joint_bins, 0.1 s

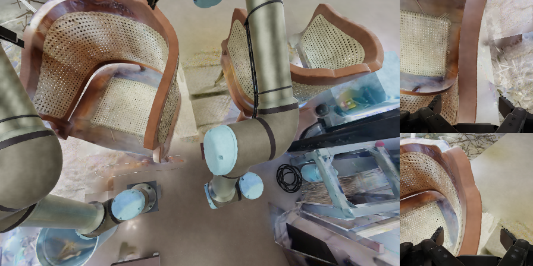R joints 97 -69 45 -92 -72 150, 682 32 894, 38 36 -85, 67 -74 -1, 88. L joints 109 -70 53 -87 -99 31, 613 572 814, 28 -7 -96, 23 97 0, 88. Camera 79 7 1313, 25 -10 -96, -14 -99 7

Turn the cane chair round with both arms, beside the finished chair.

129 128 132 124 127 130 255 128 128 128 128 128 128 255
